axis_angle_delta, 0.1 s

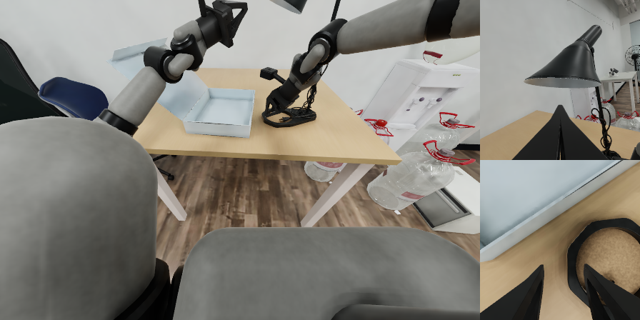R 562 -57 64, 35 38 -86, 75 -66 1, 43. L 586 48 329, 50 -79 35, -79 -59 -18, 0. Base. Camera 63 59 322, 69 0 -72, 0 -100 0

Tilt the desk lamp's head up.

right position: -1.1 -0.6 1.0; rotation: 0.06 -0.88 -0.46 0.2; gripper: 4.5
left position: -0.6 1.1 -0.2
base: 0.0 0.0 0.0
